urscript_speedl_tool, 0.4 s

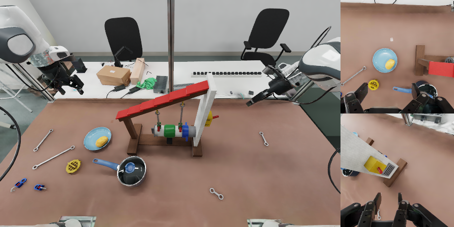R 413 497 468, -49 87 6, 74 38 56, 34. L -484 449 490, 2 100 3, 100 -2 1, 86. Camera 930, 0 78 63, 100 0 0

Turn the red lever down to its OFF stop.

speedl(in_tool([0.004, -0.038, 0.055, 0.17, 0.54, -0.43]), a=5) # right
rq_move(218) # right
speedl(in_tool([0.000, 0.000, 0.000, 0.00, 0.00, 0.00]), a=5) # left
rq_move(0) # left
